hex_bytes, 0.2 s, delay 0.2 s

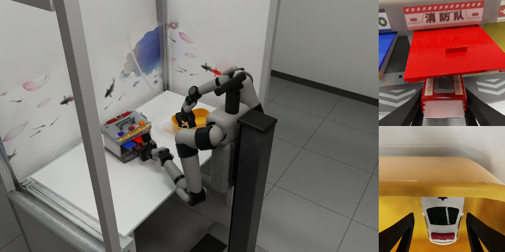R -30 1230 1804, -7 98 18, -90 1 -43, 58. L -265 1217 1553, -62 31 72, 76 3 65, 41. Base. Camera 1264, 0 56 83, 100 0 0

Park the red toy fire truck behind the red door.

80080080080080080056A7FB7F38AE87A7F281BB88800800800
